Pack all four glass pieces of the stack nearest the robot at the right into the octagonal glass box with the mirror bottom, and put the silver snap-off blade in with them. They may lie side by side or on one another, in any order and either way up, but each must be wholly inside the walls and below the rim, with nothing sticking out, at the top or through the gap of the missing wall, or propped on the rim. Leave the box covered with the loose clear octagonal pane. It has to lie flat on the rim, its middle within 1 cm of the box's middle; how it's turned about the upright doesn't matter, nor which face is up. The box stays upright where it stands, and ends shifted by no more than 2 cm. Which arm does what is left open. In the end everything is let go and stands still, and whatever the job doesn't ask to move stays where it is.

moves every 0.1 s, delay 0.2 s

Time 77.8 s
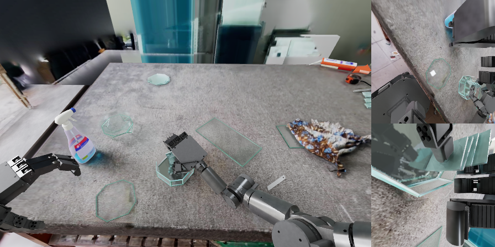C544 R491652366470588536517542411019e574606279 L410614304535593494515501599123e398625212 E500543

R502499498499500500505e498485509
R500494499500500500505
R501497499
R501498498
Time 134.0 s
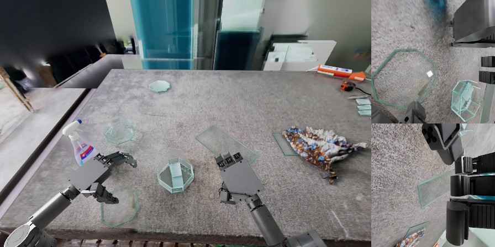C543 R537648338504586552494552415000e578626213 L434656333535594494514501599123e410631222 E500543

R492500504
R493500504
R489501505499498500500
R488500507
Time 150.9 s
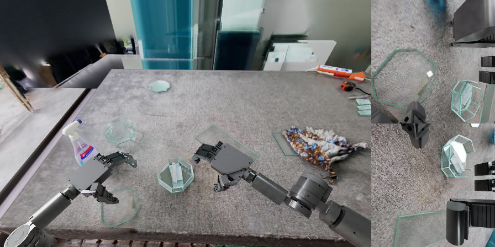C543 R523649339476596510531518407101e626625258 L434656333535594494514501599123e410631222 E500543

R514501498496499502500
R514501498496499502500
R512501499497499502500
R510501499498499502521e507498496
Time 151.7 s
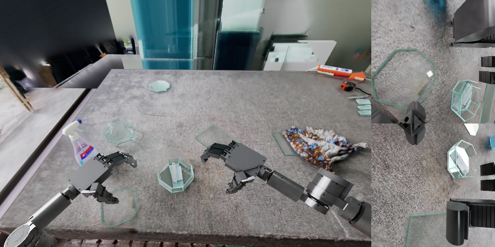C543 R534649338469595500533511406121e636619258 L434656333535594494514501599123e410631222 E500543

R507501499498500501500
R506501499
R505501499499499501500
R505501499498499501500
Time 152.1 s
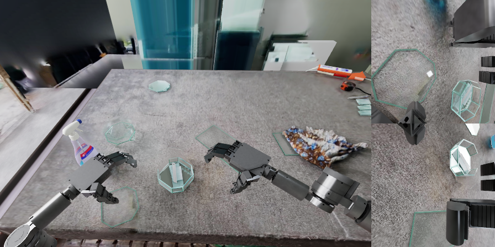C543 R537649338467595498533509406121e638618258 L434656333535594494514501599123e410631222 E500543

R505500500e501501496
R504500500499500501500e499503495
R504502501
R503501499
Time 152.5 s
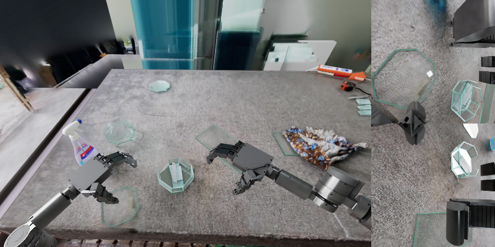C543 R539649337465594494534507406121e640617258 L434656333535594494514501599123e410631222 E500543

R503500499499500501500
R503500500
R502501500
R502501499499499501500
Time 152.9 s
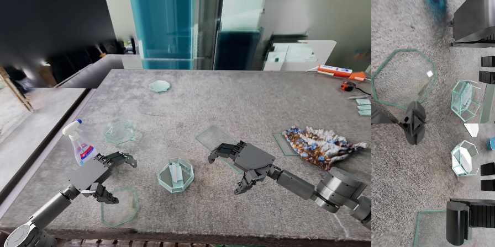C543 R540649337465594495534507406121e640618257 L434656333535594494514501599123e410631222 E500543

R502500499
R503500500
R502500500
R502501499499500500500
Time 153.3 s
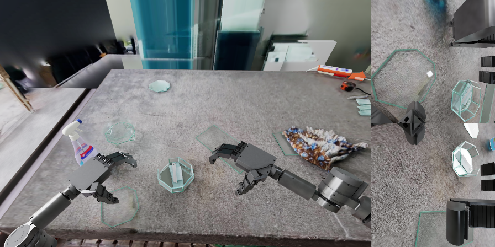C543 R541650337464593493534506406121e641617256 L434656333535594494514501599123e410631222 E500543

R502501499
R503500500499500501500
R502500500
hold
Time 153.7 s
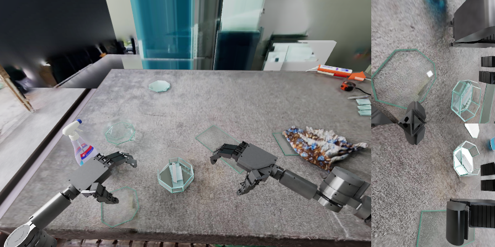C543 R542649337464593492534505406121e642617256 L434656333535594494514501599123e410631222 E500543

hold
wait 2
L499506503
L499512506
L499514507
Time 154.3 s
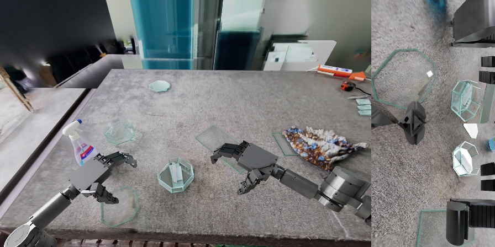C543 R543649337464593492534505406121e642616256 L434657333535594494514501599123e410631223 E500543

L500510505
L501510505
L500514506
L500515507
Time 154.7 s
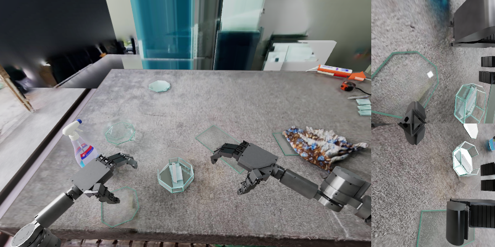C543 R543649337464593492534505406121e642616256 L433662335534594494514501599123e410631225 E500543

L500510505
L500510504
L500513506
L500514507
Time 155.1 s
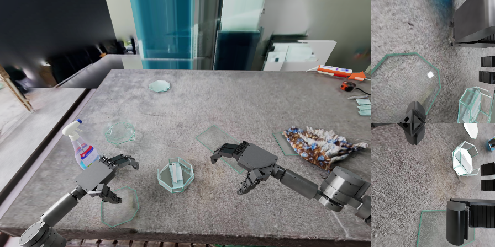C543 R543649337464593492534505406121e642616256 L433668337534594494514501599123e410631229 E500543

L500510505
L500510505
L500513506
L501511505
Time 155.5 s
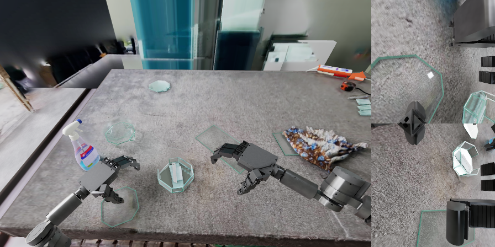C543 R543649337464593492534505406121e642616256 L433673340534594494514501599123e410632233 E500543

L501507503
L500506501
L499505500
L499504500
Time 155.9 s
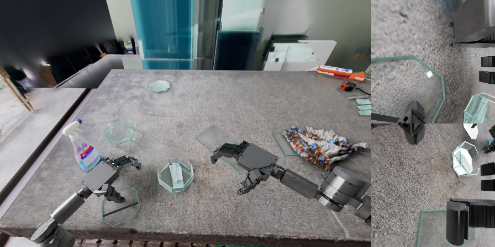C543 R543649337464593492534505406121e642616256 L434675341537593494515501599124e410632236 E500543

L498501500
L498501500
L498501500
hold
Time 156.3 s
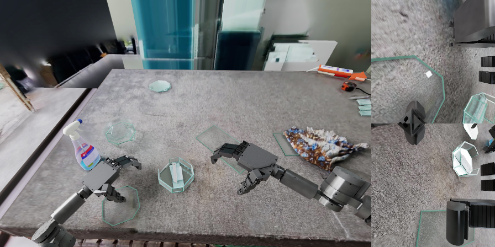C543 R543649337464593492534505406121e642616256 L434675342537593494515500599123e410632236 E500543

L499501494
L499501488
L499502486
L500502487
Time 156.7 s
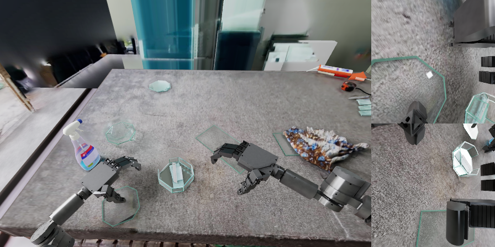C543 R543649337464593492534505406121e642616256 L434675339536593494515500599120e410632234 E500543

L500501488
L500501488
L500502490
L500502491
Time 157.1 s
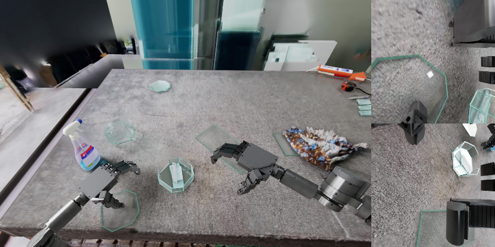C543 R543649337464593492534505406121e642616256 L434675334535593494515500599120e411631229 E500543

L499501492
L499501492
L500501493
L500502494
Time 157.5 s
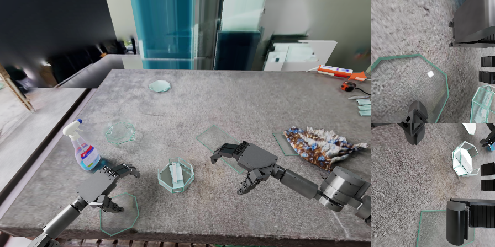C543 R543649337464593492534505406121e642616256 L434675331536593494515500599121e411631226 E500543

L500501495
L500501496
L499502496
L500501496
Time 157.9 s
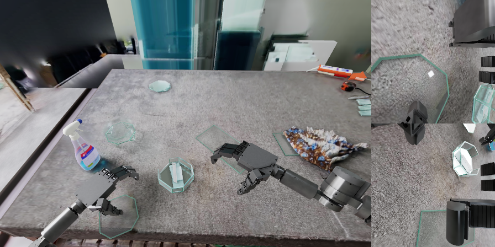C543 R543649337464593492534505406121e642616256 L434675329536593494515500599121e411631224 E500543

L500501496
L500501496
L500501497
L499502497
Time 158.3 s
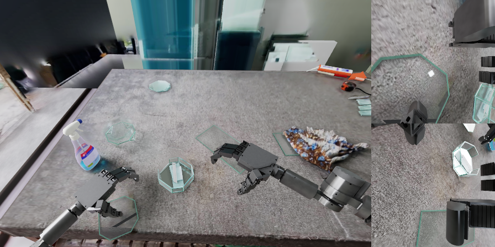C543 R543649337464593492534505406121e642616256 L434675327536593494515500599121e411631223 E500543

L499502497
L500501498
L500501498
L500501497
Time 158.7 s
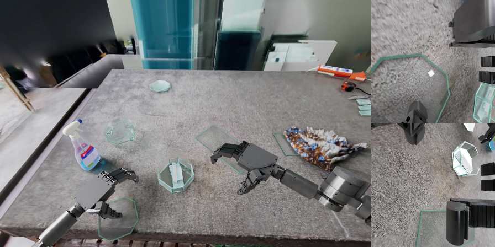C543 R543649337464593492534505406121e642616256 L434675326536593494515500599121e412630222 E500543

L500501497
L500501497
L499501498
L499501498
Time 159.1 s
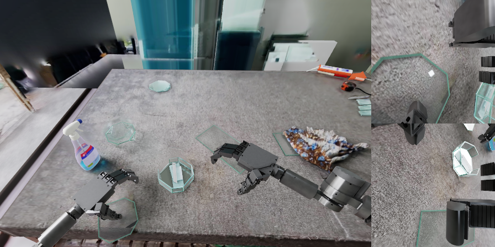C543 R543649337464593492534505406121e642616256 L434675325536593494515500599121e412630221 E500543

L500501497
L500502498
hold
hold
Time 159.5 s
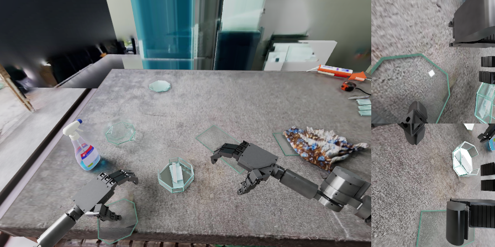C543 R543649337464593492534505406121e642616256 L434675324536593494515500599121e412630220 E500543

hold
L499500500
L500500500
L500500500
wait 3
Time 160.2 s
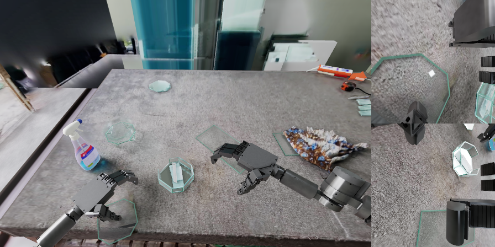C543 R543649337464593492534505406122e642616256 L434675324535593494515501599121e412630218 E500543

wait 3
L499490493501500500500
L498479486502500501500
L499486484505499503491
L499496485507499504491
L499498486506499503505
L499498487507499503500
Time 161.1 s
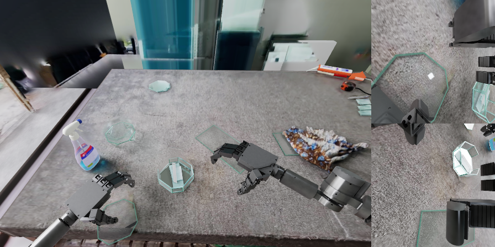C543 R543649337464593492534505406122e642616256 L433670318531595501514495599111e414628212 E500543

L499498486507499504493
L499498485507499504492
L499499485507499504500
L499499486507499503500
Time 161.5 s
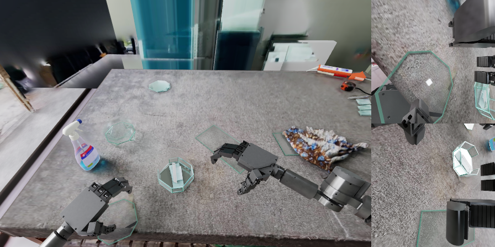C543 R543649337464593492534505406122e642616256 L432669312524596512513485598102e417626207 E500543

L500499492504500501500
L500499491504500502493
L498499488507499504493
L499499485507499504500
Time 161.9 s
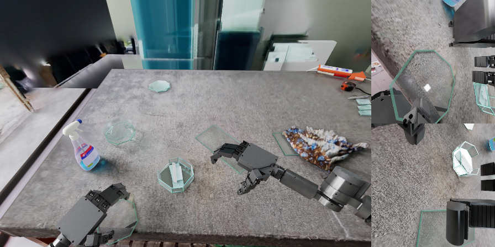C543 R543649337464593492534505406122e642616256 L432669308521596519513478597101e419624204 E500543

L499498485507499504500
L500499491504500502500
L500500492504500501492
L499499489506499503492
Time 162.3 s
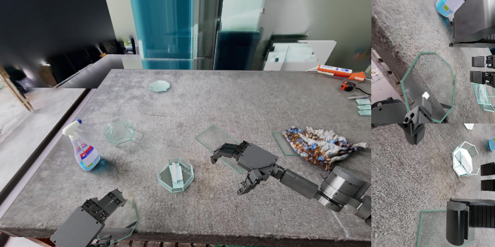C543 R543649337464593492534505406122e642616256 L431668303514595529514469594095e420622201 E500543

L498498486507499504500
L499498485507499504500
L500499492504500502500
L499503492505500501491
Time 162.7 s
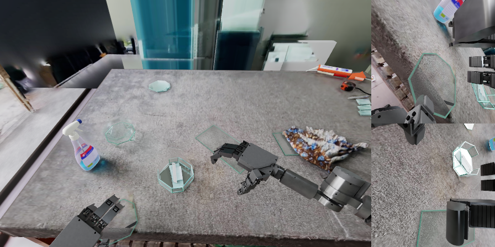C543 R543649337464593492534505406122e642616256 L430667299509592537515462591085e421620199 E500543

L499505490507499502491
L499505489507499502500
L499504490507499502500
L500502494504500501500
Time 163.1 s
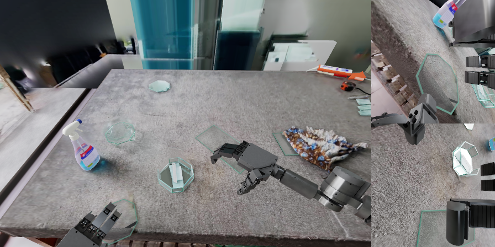C543 R543649337464593492534505406122e642616256 L430669294504588546515454587075e420620198 E500543

L500504497503500500486
L500507498503500500486
L500508499503500500505
L500507500503500500500
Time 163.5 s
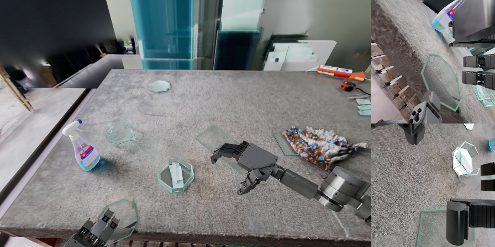C543 R543649337464593492534505406122e642616256 L430671292503586551515449585059e419621199 E500543

L500506499502500499500
L500505499502500499500
L500505500502500500500
L500504500502500500500
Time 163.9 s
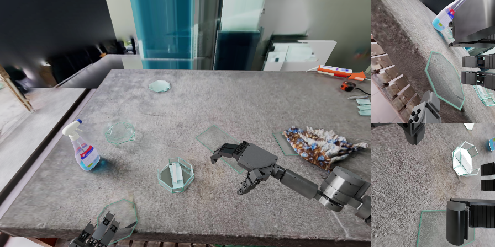C543 R543649337464593492534505406122e642616256 L430674291503584554515446583059e416624202 E500543

L500504499
L500504499502501499500
L500503500
L500503500
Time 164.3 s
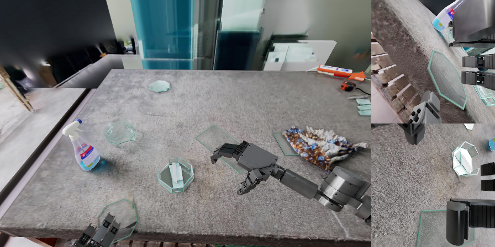C543 R543649337464593492534505406122e642616256 L430676291504582557515444581059e415625205 E500543

L500503500501499500500
L500503500
L500502500501500500500
L499502500
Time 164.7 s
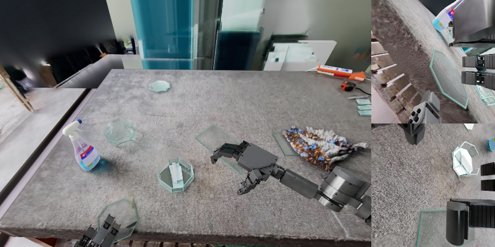C543 R543649337464593492534505406122e642616256 L430677291504582558515443581059e414626207 E500543

L500502500501500500500
L500503499
L500503499501500499500
L500502500502500499500
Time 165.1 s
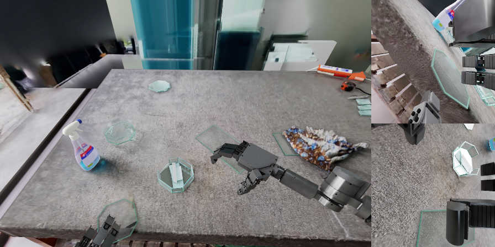C543 R543649337464593492534505406122e642616256 L430678291503581559515442580059e413627208 E500543

L500502500
L500502500
L500502500
hold
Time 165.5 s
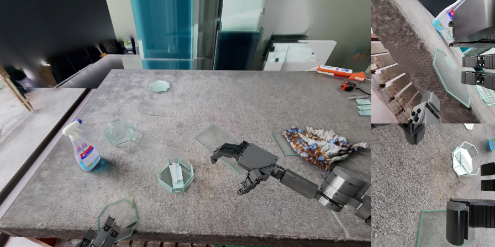C543 R543649337464593492534505406122e642616256 L430679290504580560515440579059e412628210 E500543

hold
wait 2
L501501506
L502501512
L502501513501499500500
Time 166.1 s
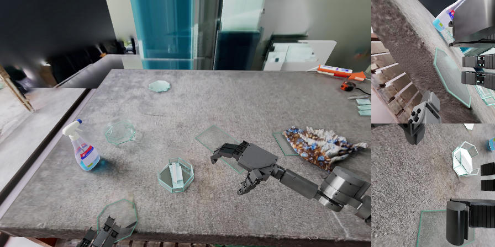C543 R543649337464593492534505406122e642616256 L430679291504580560514440579059e411628211 E500543

L501502512501499500492
L502502514500499500492
L502501513
L502502511500500500494
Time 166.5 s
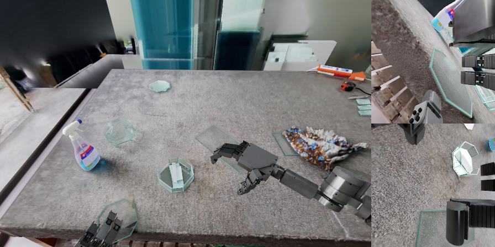C543 R543649337464593492534505406122e642616256 L430679297503579561514439578049e412629215 E500543

L501503511500500500493
L501503506500499500487
L500503501500500500489
L500503499500500500491
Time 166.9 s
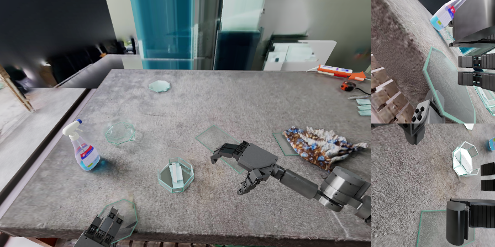C543 R543649337464593492534505406122e642616256 L431680301502579561513439578031e412630218 E500543

L500503499500500500489
L500503500500500500495
L500503501
L499503501500500500492
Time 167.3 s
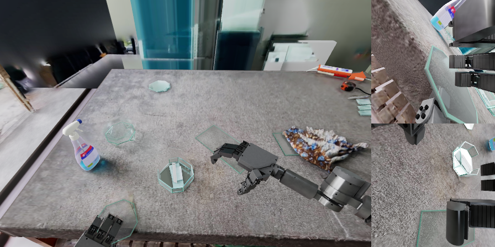C543 R543649337464593492534505406122e642616256 L431681301503579562513439578018e411630220 E500543

L499502501500500500494
hold
hold
L500494500
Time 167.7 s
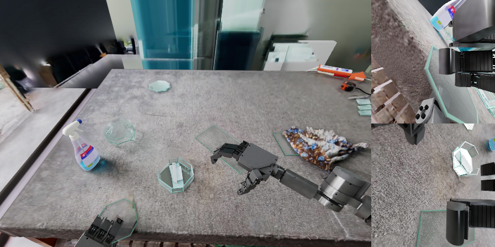C543 R543649337464593492534505406122e642616256 L431681301503578562513438577000e411630220 E500543

L500486501
L500481504
L501479506e508493478
L501478507e507493481
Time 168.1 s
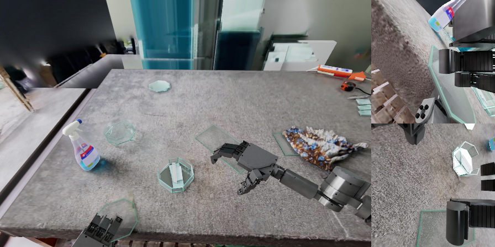C543 R543649337464593492534505406122e642616256 L431676302503579561514439578000e414629215 E500543

L500478507
L500481509
L501484510
L501484511
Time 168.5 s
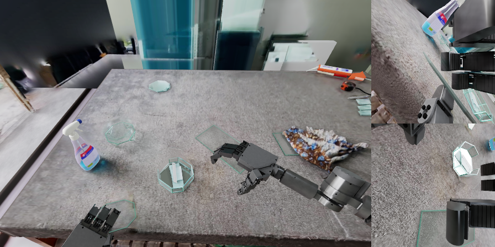C543 R543649337464593492534505406122e642616256 L431666306503579561513439578000e417626209 E500543

L501485511
L501480511
L501475511
L505475514500502500500
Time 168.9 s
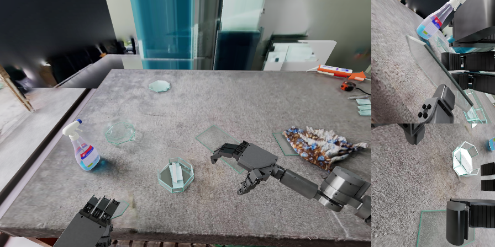C543 R543649337464593492534505406122e642616256 L432660310503579561513439578000e419625208 E500543

L510474517500503500500
L515474521500504501500
L520474523500506501500
L516483518500505500500
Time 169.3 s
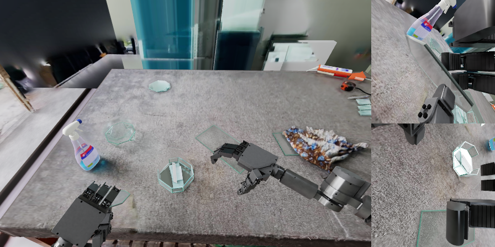C543 R543649337464593492534505406122e642616256 L434649316505579561516440578000e422624208 E500543

L511491511501503500500
L509494509500503500500
L509493509
L509493509501502500500
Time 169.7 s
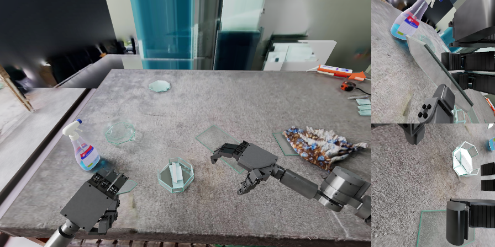C543 R543649337464593492534505406122e642616256 L441643323509580560521440577000e422625211 E500543

L509494508501503500500
L509495508500503500500
L510497508500502500500
L511497508500503500500
